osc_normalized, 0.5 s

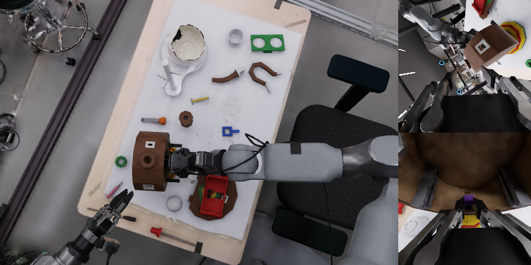R 514 -184 68, 63 44 -63, 57 -82 0, 22. L 511 -72 234, 1 -97 -26, 38 24 -89, 56. Camera 399 -233 1037, 8 -11 -99, -78 -62 1

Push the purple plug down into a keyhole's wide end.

[0.005, -0.001, -0.034, 0.000, 0.000, 0.000, 1.00, 0.000, 0.000, 0.000, 0.000, 0.000, 0.000, -0.12]
